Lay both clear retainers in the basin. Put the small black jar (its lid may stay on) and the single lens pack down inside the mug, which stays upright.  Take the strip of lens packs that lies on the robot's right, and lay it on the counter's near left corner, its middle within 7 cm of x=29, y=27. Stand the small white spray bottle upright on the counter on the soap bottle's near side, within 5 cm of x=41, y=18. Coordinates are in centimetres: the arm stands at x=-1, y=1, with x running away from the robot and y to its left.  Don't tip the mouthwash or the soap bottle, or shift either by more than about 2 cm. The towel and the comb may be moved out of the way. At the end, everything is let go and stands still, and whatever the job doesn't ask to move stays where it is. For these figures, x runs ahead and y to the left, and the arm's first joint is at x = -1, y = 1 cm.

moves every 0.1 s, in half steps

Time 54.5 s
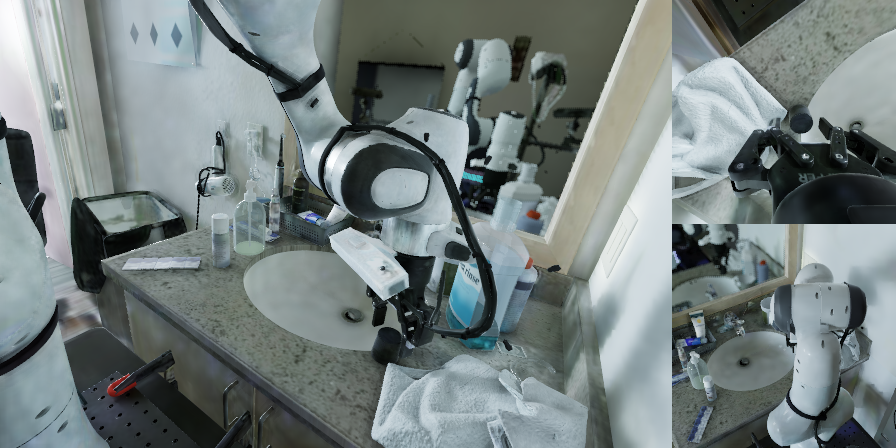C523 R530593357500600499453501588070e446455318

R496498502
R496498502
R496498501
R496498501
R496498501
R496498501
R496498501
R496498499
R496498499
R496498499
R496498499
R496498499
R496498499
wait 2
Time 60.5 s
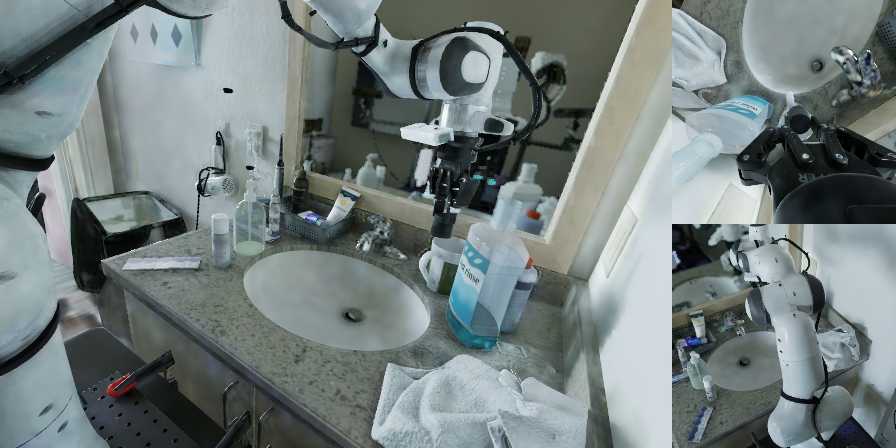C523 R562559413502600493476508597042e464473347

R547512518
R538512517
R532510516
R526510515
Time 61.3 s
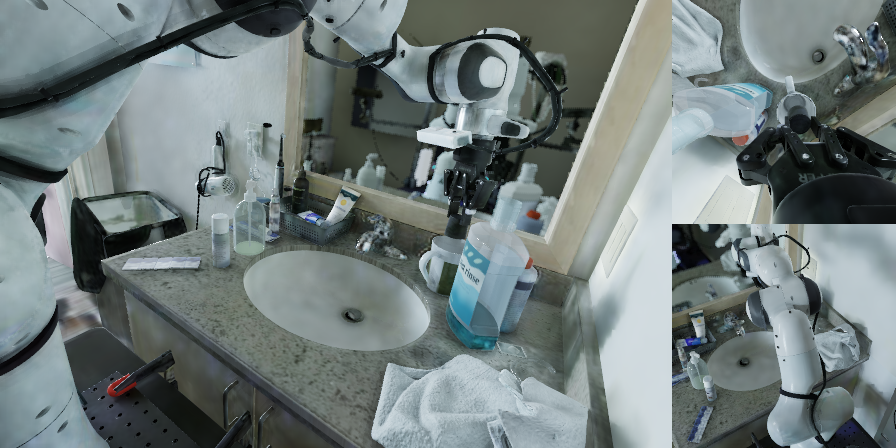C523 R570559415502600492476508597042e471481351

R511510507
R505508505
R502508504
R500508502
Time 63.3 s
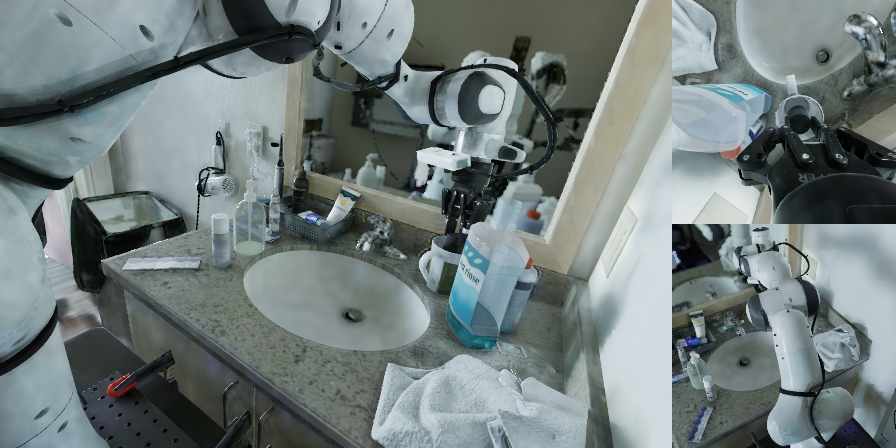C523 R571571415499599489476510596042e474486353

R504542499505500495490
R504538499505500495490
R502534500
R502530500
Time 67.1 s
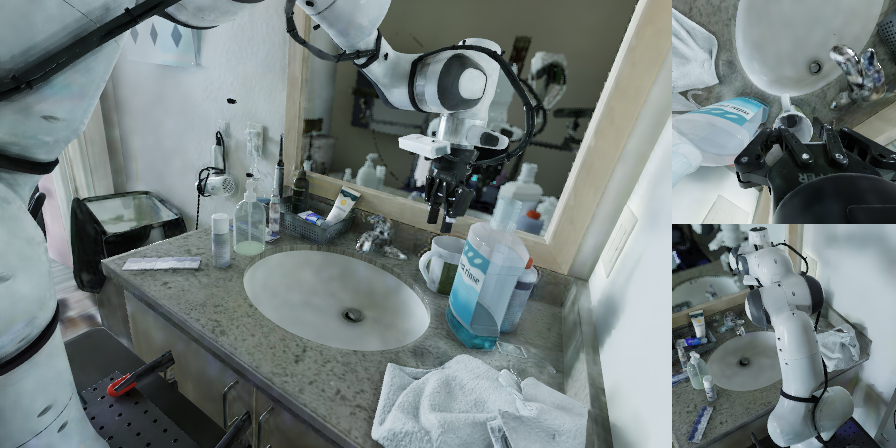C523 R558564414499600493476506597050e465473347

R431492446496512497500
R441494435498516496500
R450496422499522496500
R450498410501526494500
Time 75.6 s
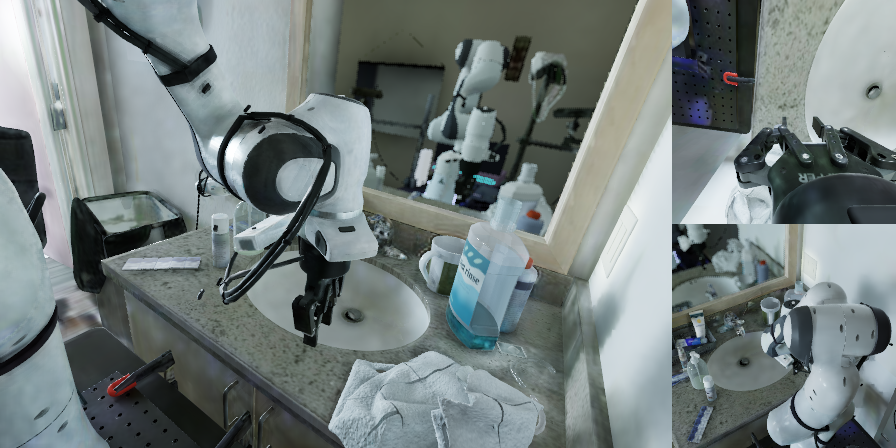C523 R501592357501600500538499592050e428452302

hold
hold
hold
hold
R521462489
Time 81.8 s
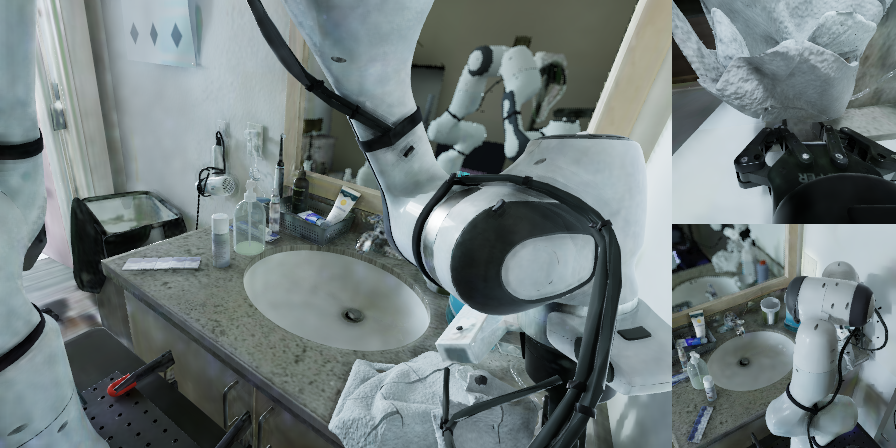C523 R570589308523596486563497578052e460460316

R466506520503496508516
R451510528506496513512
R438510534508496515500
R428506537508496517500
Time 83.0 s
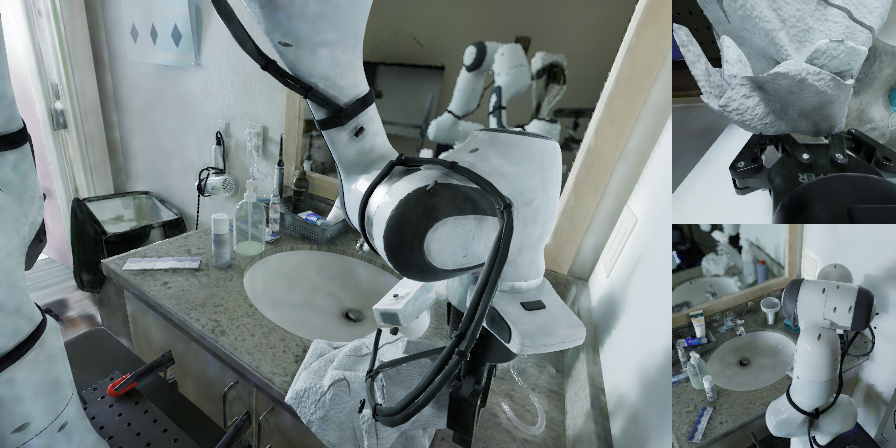C523 R551593324512599494557498582065e452457315

R418490539503502510500
R427492531503502508500
R442490521501502506500
R448492517501504506500
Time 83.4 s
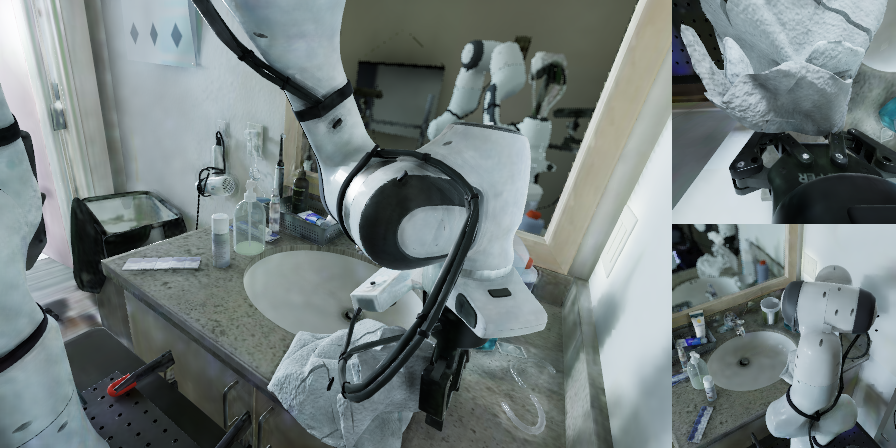C523 R544593329510599496557498582065e448455313

R451492514499504506500
R453492514499502506500
R455492514499502506500
R455492514499502506500
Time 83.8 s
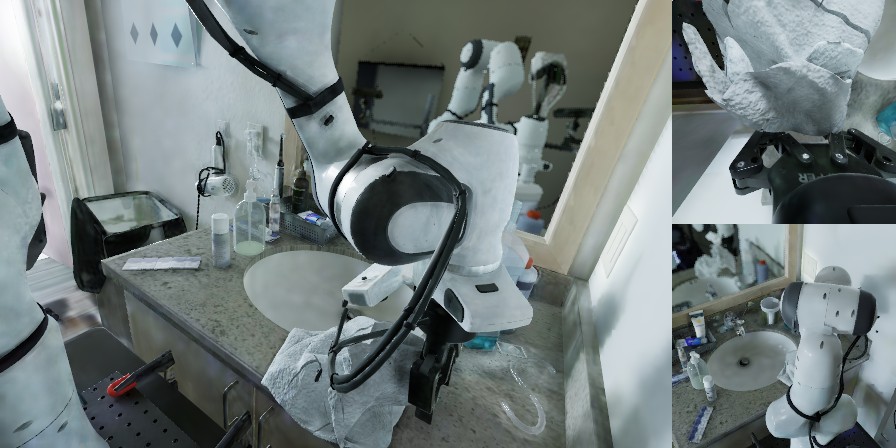C523 R541593331509600497557498582065e447455313

R455492514499502506500
R457492512499504506500
R461492509499504506500
R466492504
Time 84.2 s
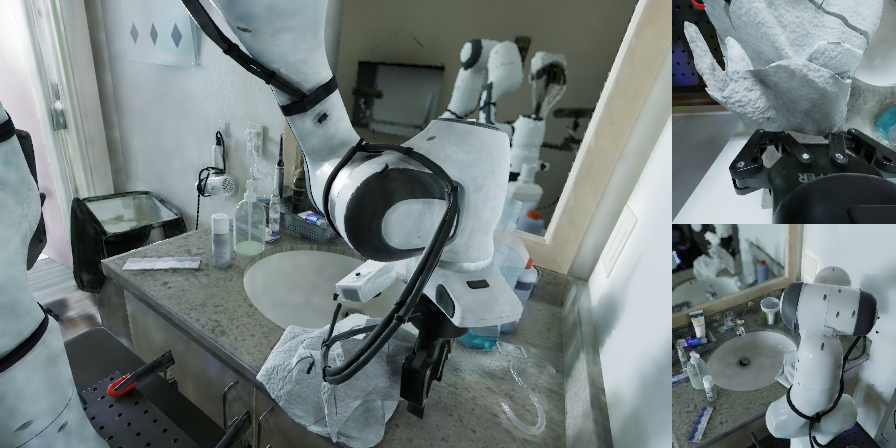C523 R539593332508600497556498583065e446454312

R470492504
R472492502
R472494502
R472494502
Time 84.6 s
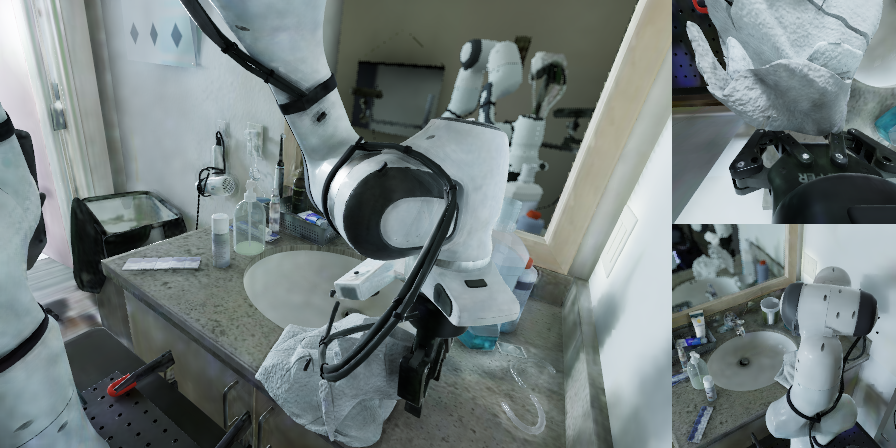C523 R538593333507600497557499582065e445454312

R476492503
R484494500
R492496497
R499498494
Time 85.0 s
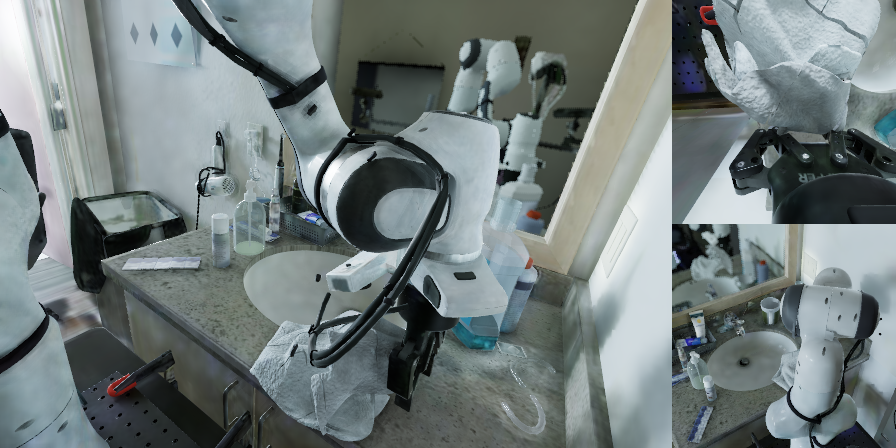C523 R535592333506600496558500582065e443454311

R503502494
R503502496
R504502499
R504502501
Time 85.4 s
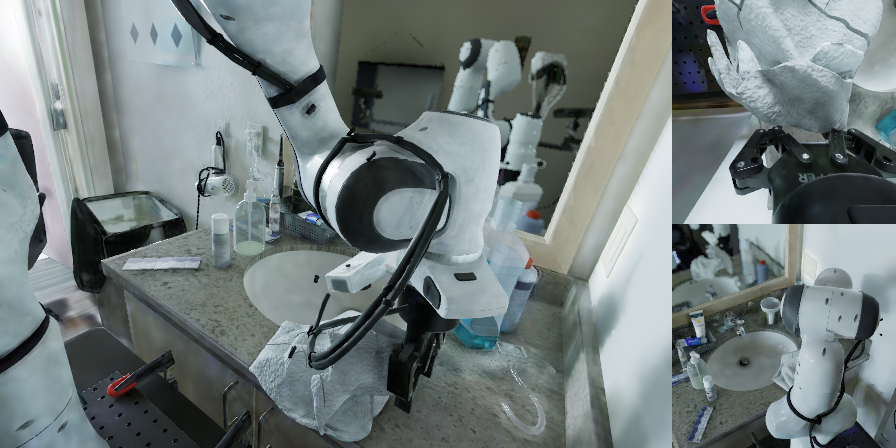C523 R535592333506600496558500581065e443454311

R504502501
R504502499
R504502499
R504502499
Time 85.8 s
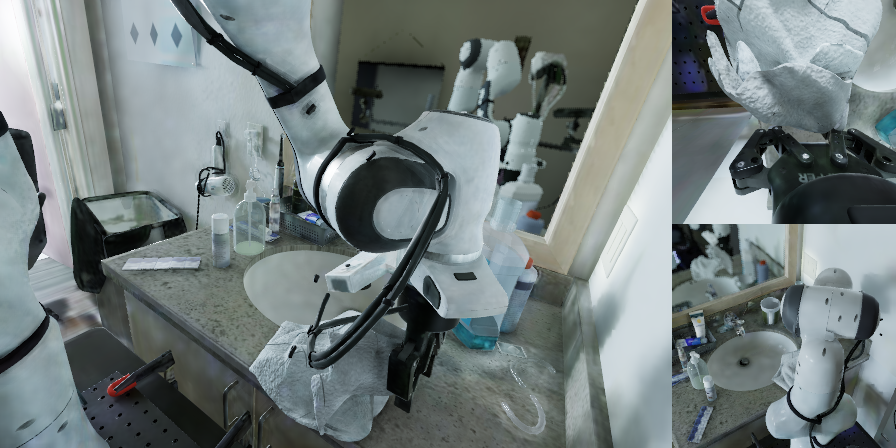C523 R535592333506600496558500582065e443454311

R504502499
R504502499
R504502499
R504502499
R504502499
R504502499
R504502499
hold
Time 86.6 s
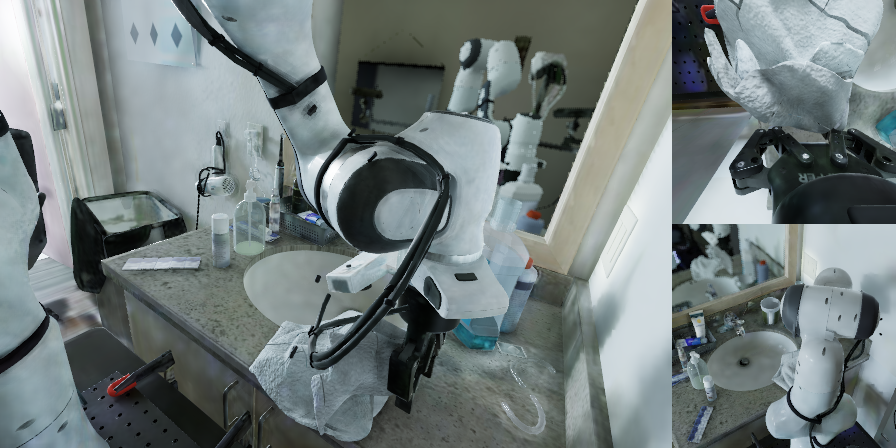C523 R535592333506600496558500581065e443454311

hold
hold
hold
hold
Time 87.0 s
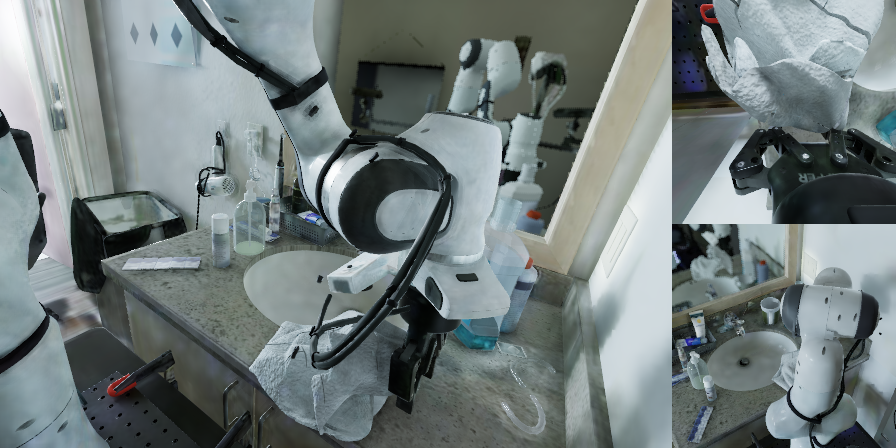C523 R536592333506600496558500581065e443454311

hold
hold
hold
hold
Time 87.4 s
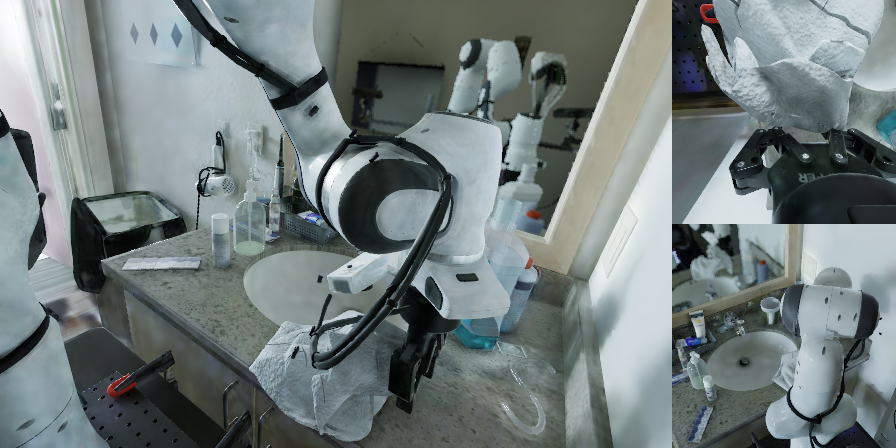C523 R536592333506600496558500581065e443454311

hold
hold
R529498492504510498472
R556496483506522497472
R566496479506526497476
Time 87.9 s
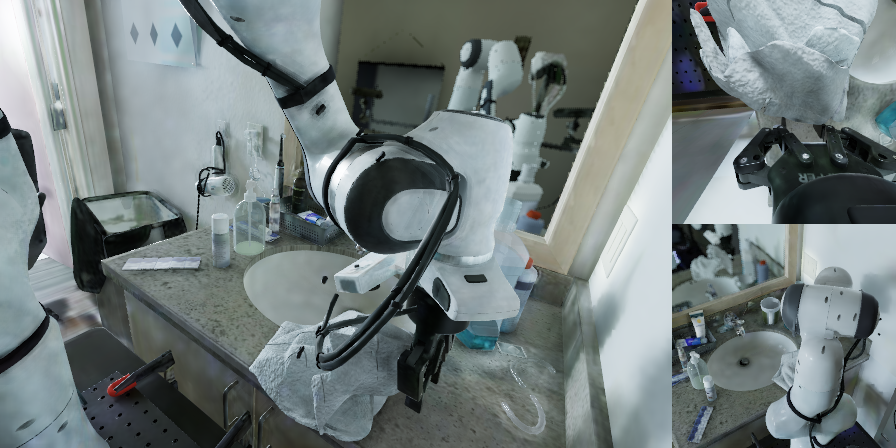C523 R539591331507600497562498579048e445454312

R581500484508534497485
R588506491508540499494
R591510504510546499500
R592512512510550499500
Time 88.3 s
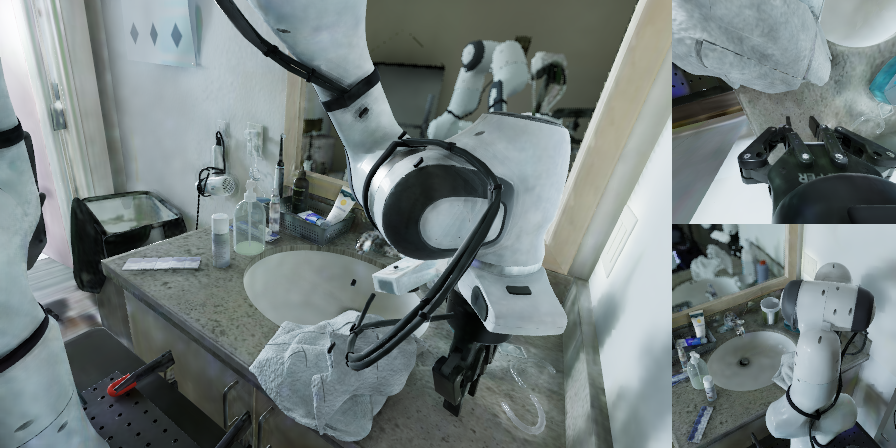C523 R551590330509600500574493566038e451456315

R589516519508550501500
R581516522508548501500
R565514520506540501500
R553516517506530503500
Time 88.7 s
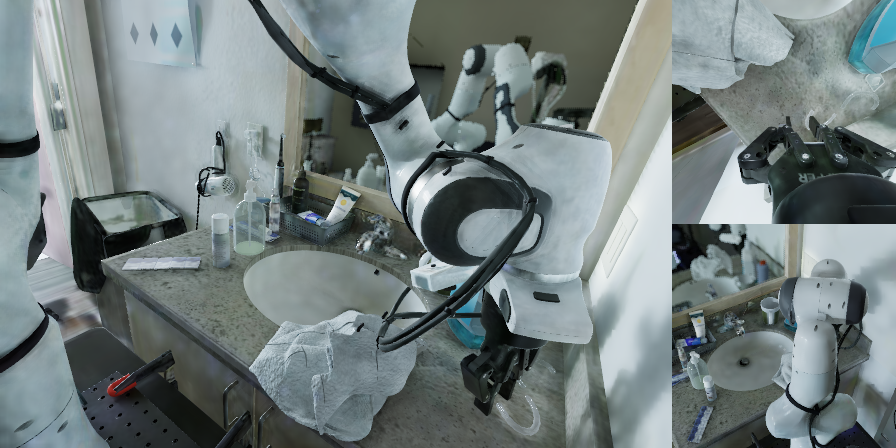C523 R562591332511599502585490551038e459460320

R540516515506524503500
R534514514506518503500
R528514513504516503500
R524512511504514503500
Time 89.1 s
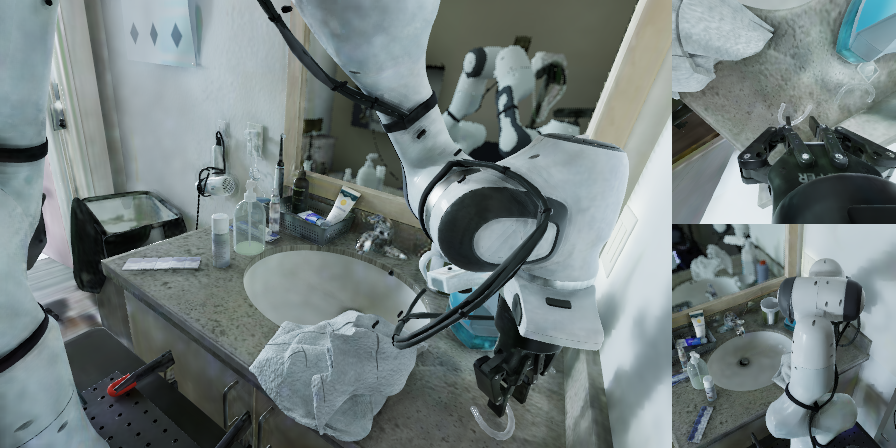C523 R568593333512599502589489544038e463463323

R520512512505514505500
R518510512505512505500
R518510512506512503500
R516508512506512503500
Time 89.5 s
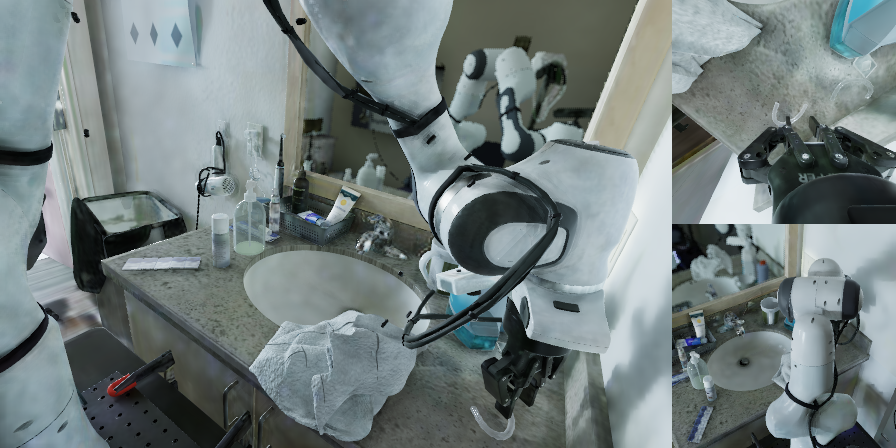C523 R571594333511599502590489541038e466464324

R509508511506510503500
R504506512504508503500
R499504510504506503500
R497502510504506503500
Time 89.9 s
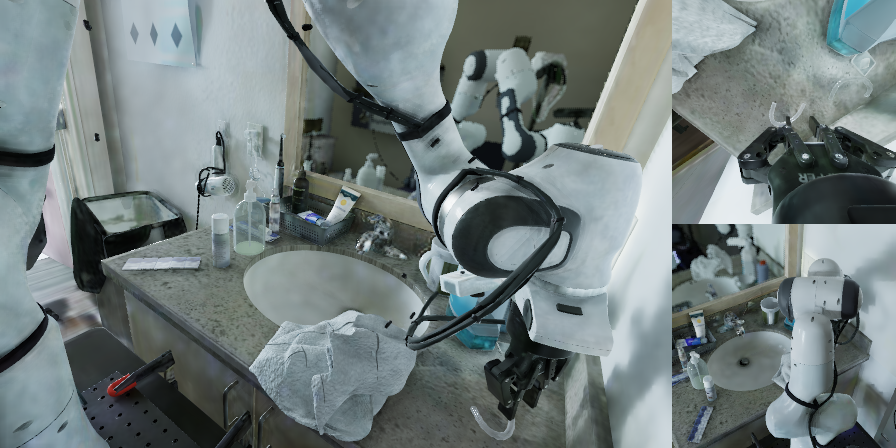C523 R572595333512599502591489540038e467465325

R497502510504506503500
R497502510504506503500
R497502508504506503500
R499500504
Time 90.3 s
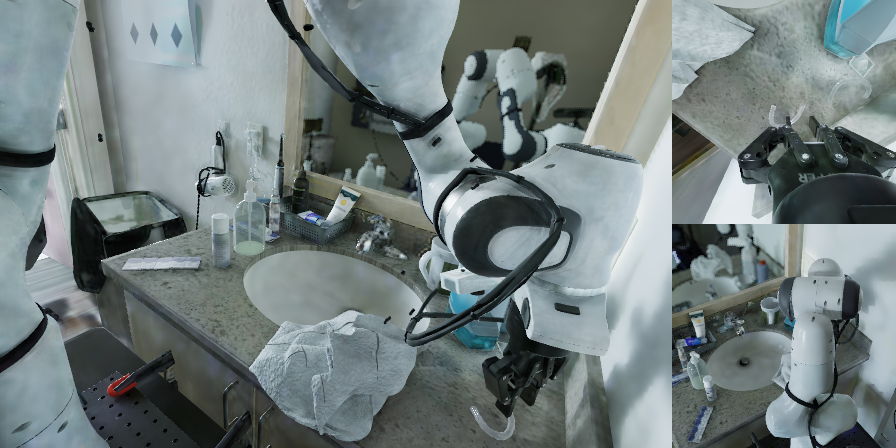C523 R572595334510599503592489538038e467465324

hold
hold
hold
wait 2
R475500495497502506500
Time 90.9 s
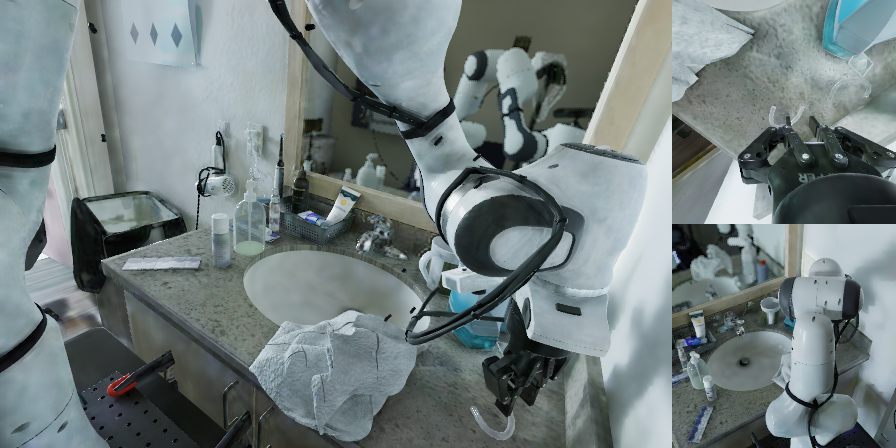C523 R571595334510599504592490537038e467465324

R452500490495504511500
R456498489495502509500
R448494486493502509500
R442490485493502509500
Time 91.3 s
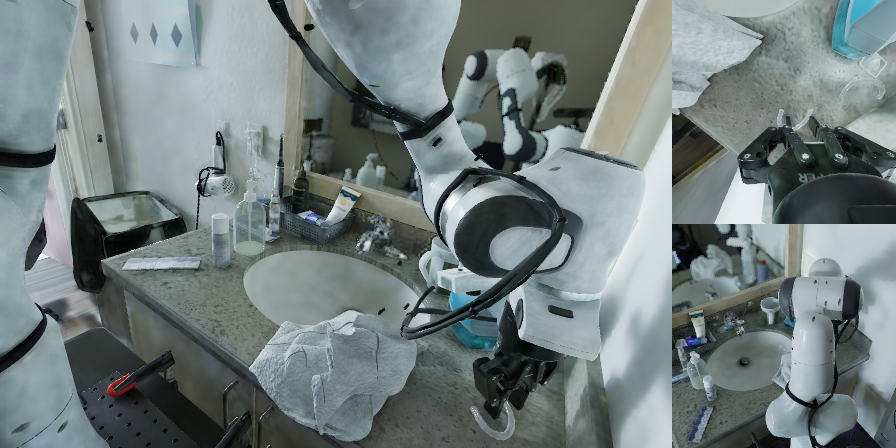C523 R567597334504600503594495535038e467465324

R435488484493502509500
R448486485495502507500
R458494487
R468502488
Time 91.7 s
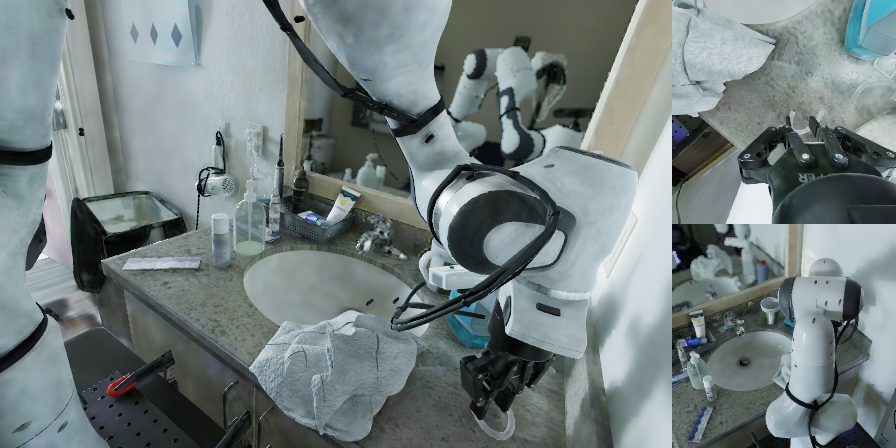C523 R562597333500600502594499533038e465464323

R472504489
R479508491
R485508492
R489508493
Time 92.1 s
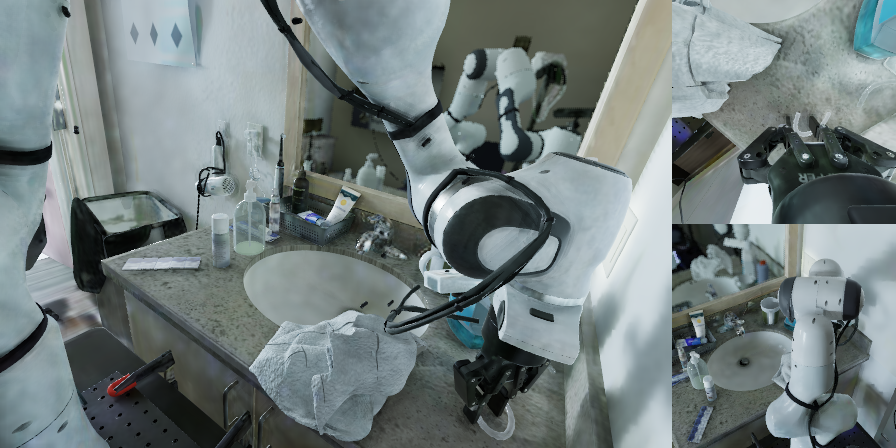C523 R560599332499600501594501533038e465464323

R491512493
R493516495
R495516495
R498514496497498494500
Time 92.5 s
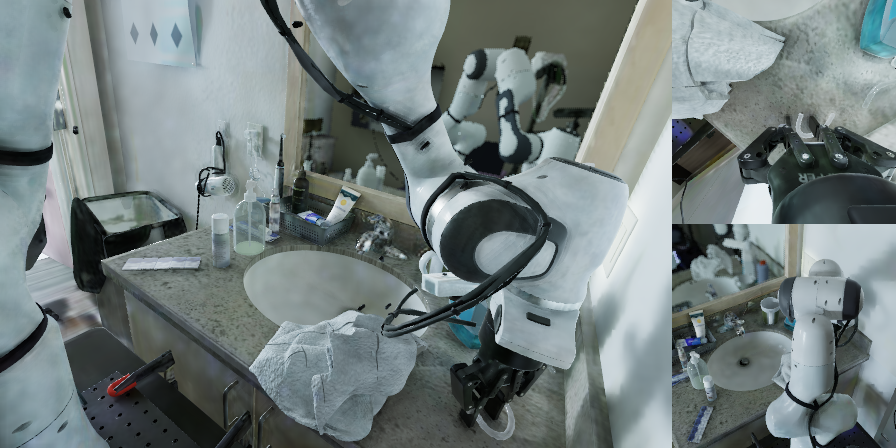C523 R559600332498600501594502533038e466464324

R500510498497498494500
R500506498497498494500
R500504498497498494500
R500504498497498494500
R500504498497498494500
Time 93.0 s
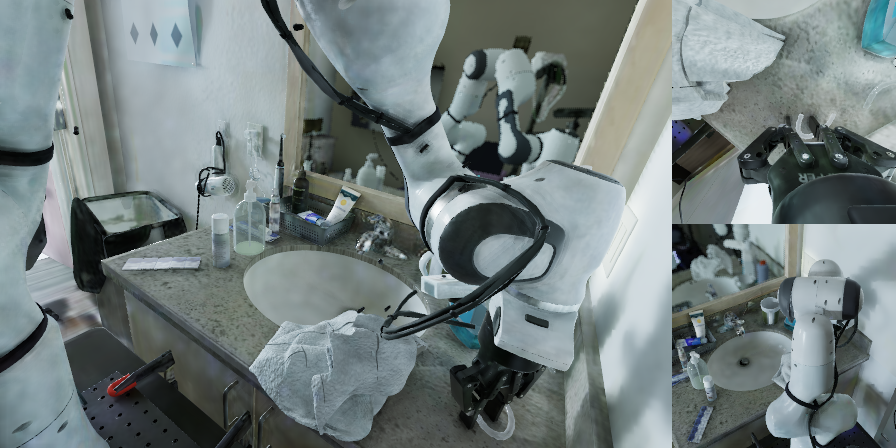C523 R560601332498600501594501533038e466464324

R498504498
R498504496
R495502495
R495502495
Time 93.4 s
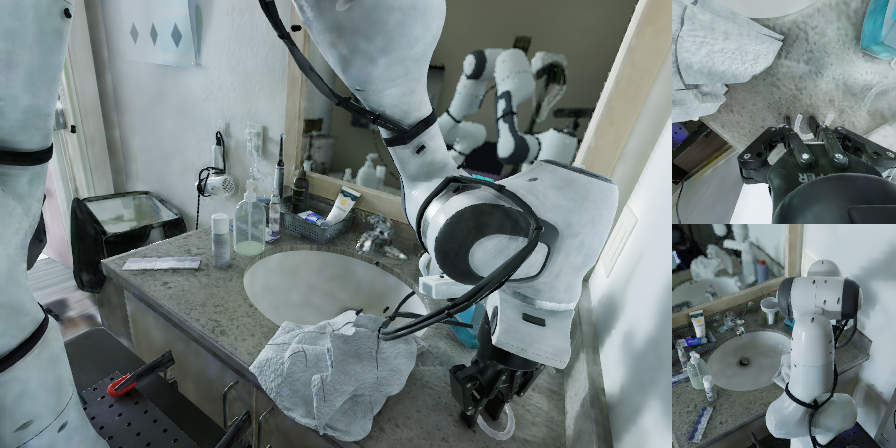C523 R560601332500600500594500534038e466464324

R495502495
R495502495
R495500495
R495498495
R495498495500500500462
R495498495500500500462
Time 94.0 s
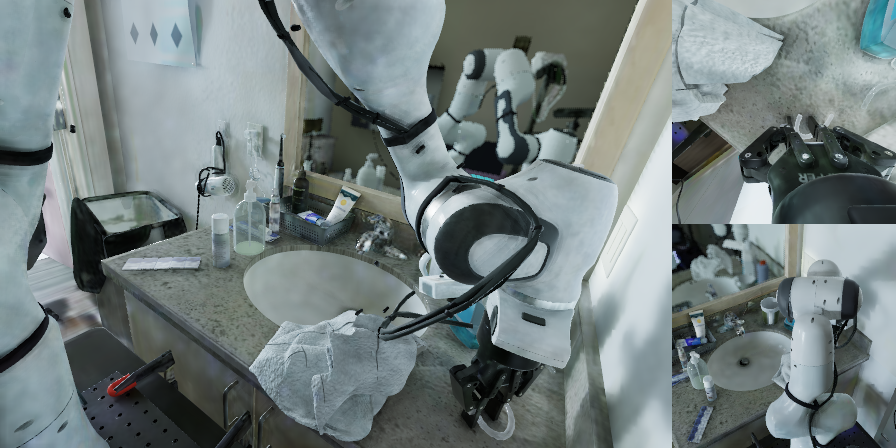C523 R560601332500600500594500533030e466464325

R493496495500500500466
R493496495500500500475
R494496497500498500484
R496496497500498500492
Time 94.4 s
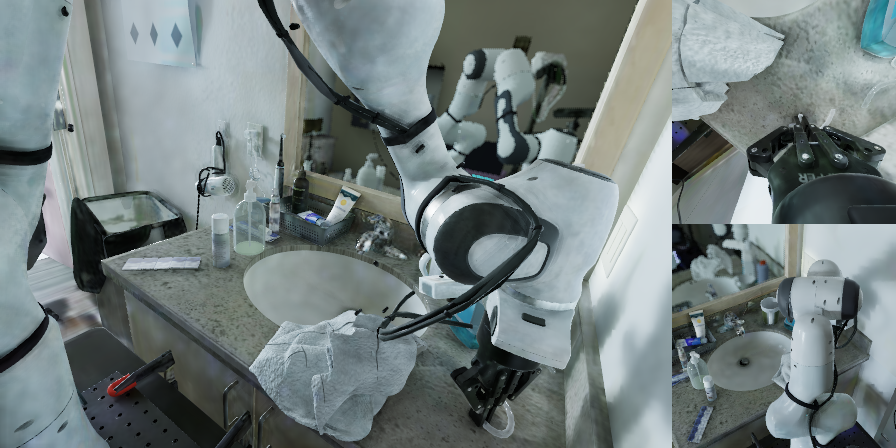C523 R560600332500600500594500533008e465464324

R496496497500498500492
R496496497500498500492
R496496497
R496496497
R496496497
R496496499
R498496498
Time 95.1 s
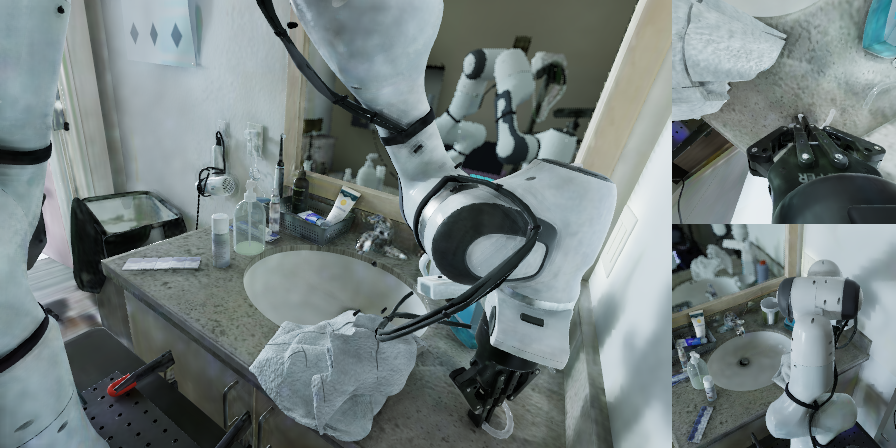C523 R559600332500600500594500534007e465464324

hold
hold
hold
hold
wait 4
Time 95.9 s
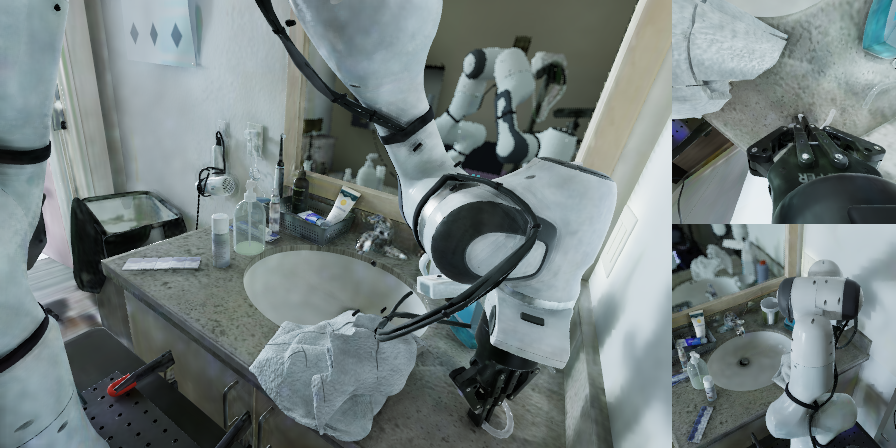C523 R559600332500600500594500534007e464463324

hold
R500456500
R500410500
R490374517500496502493
R481354539500492502493
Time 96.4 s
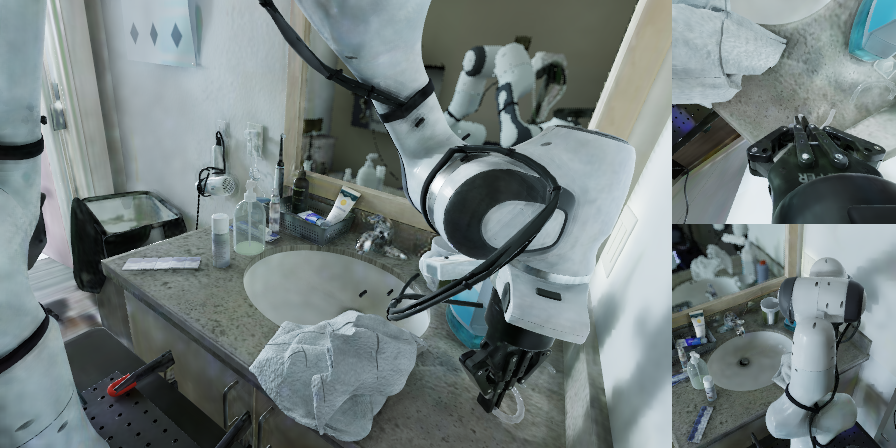C523 R560589332501600500593499537007e459460321

R463368573500482502493
R450390599500472502493
R443426604498470502493
R442452600499470504493
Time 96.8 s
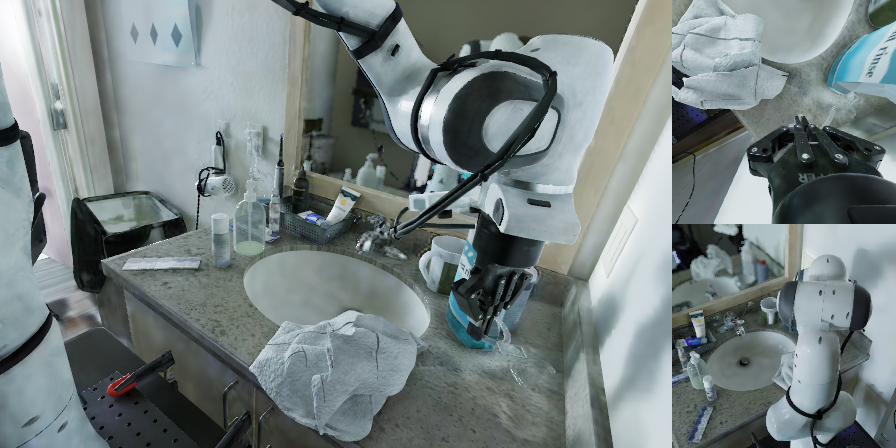C523 R554572345502600501586498551007e449456316

R443470592499472504493
R459484560499480504493
R457494556498478502493
R451500559498476502493
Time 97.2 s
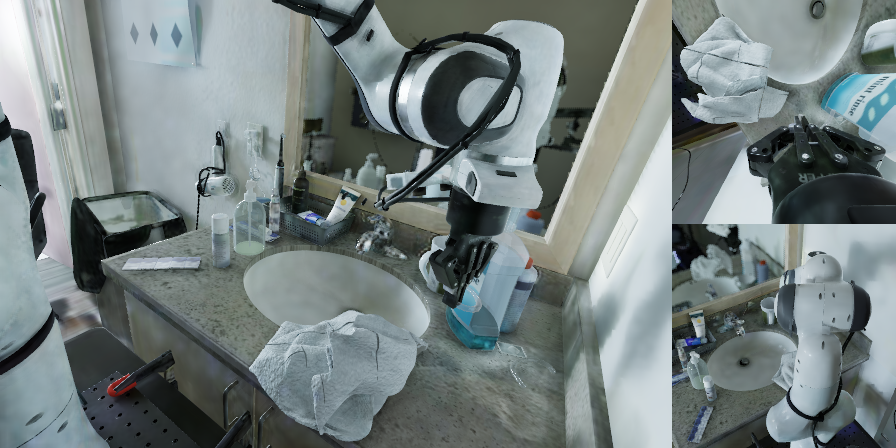C523 R549569355501600501580499561007e445455316

R441502572498472502493
R453502558498478502493
R451504561498476502493
R450510563498474502493
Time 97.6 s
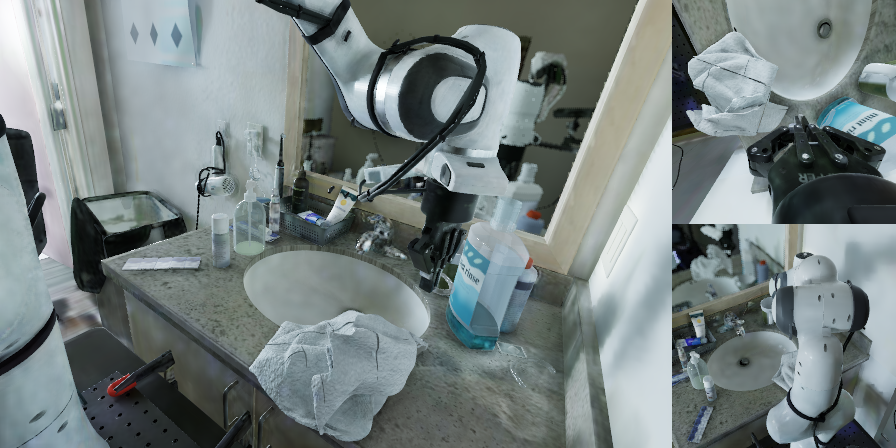C523 R542570365501600500571499570007e444454316

R443514572498472502493
R455510556500478500493
R455512558500478500493
R454512562500474498493
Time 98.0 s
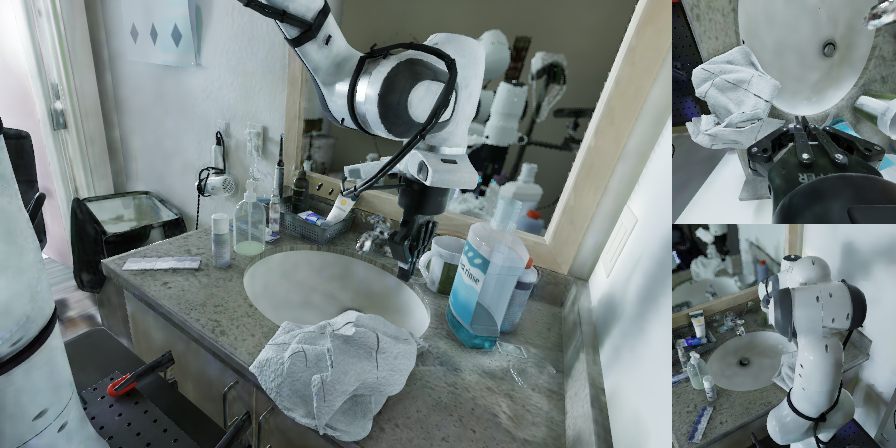C523 R535571373499600499562501578007e442454318

R449514573500472498493
R459512560502478498493
R459514562502478498493
R458514566502476498493
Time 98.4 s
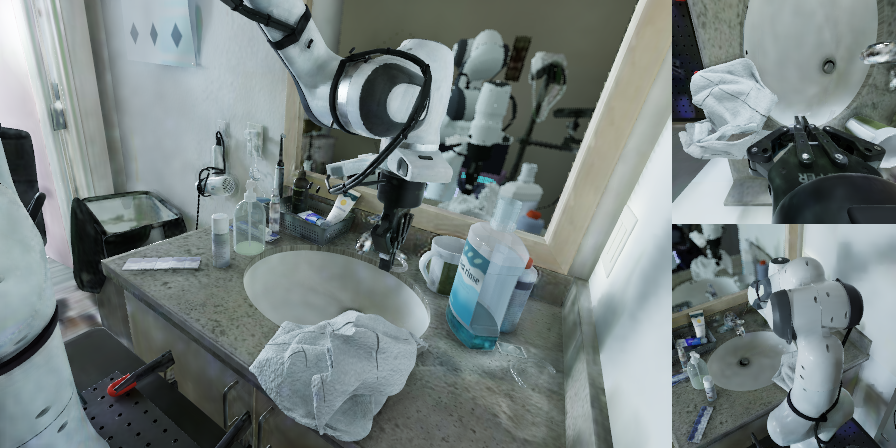C523 R528573382499600499552501585007e441454319

R451516575502472498493
R461514561502478498493
R460524564502478500493
R460534566502476500493
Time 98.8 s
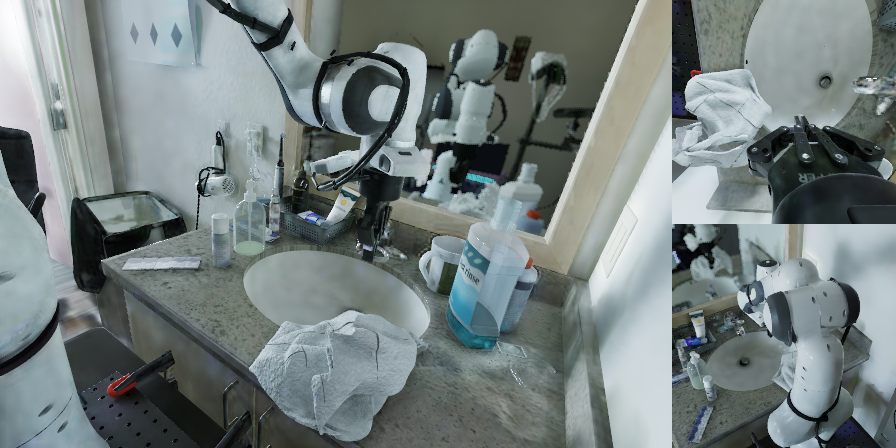C523 R522573390500600499542501591007e440454320

R455544574502474500493
R455564572502476500493
R460582568500478500493
R465594559500482502493
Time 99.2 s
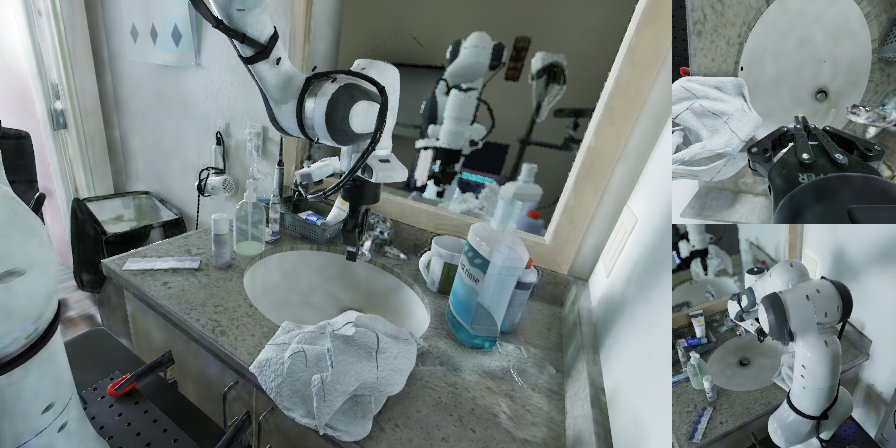C523 R514580399501600499529501596007e442455325

R472604548502486502493
R477610539502490502493
R478612535502492502493
R485584528
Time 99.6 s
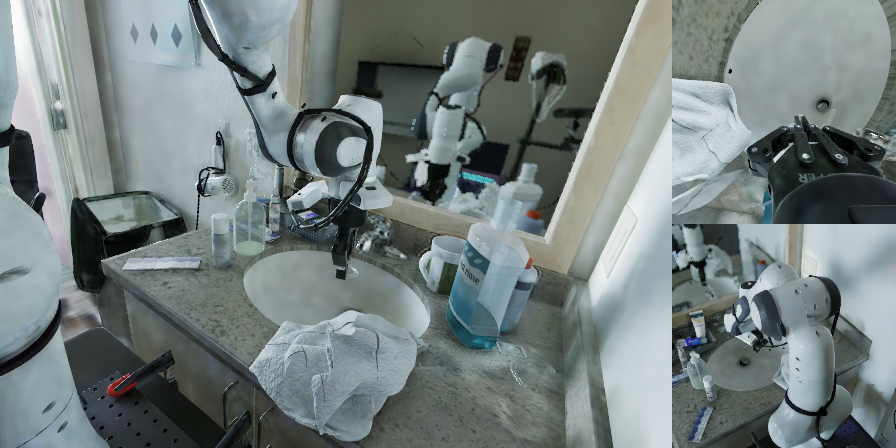C523 R510594402501600498523501597007e446458332

R484584530502496502493
R482586531504494501493
R478598533504494501493
R481580529
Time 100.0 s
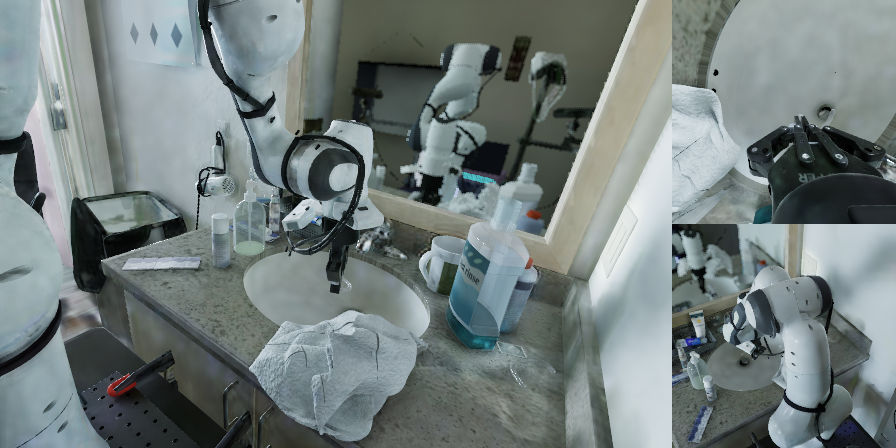C523 R508604404501600499519501598007e449461338

R481586527502496504493
R481590529502496504493
R482596531502496502493
R486582530
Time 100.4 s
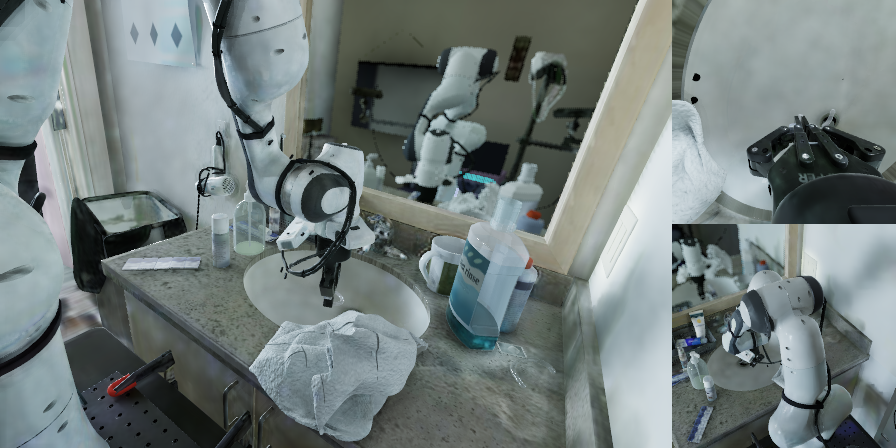C523 R506613405501600499516501599007e452465344

R486578530502498502493
R490568532502498502493
R492562529
R493556527504498501493
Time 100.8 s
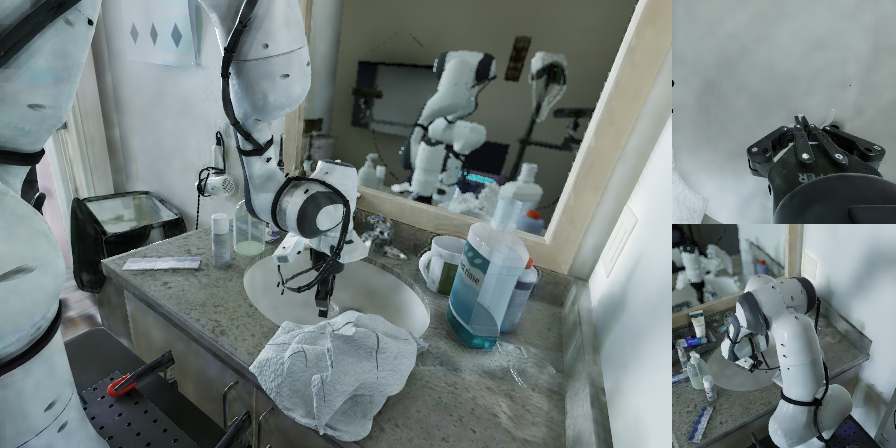C523 R504623407501600498514501599007e455470349

R493550527
R493546525
R495540523
R495538523
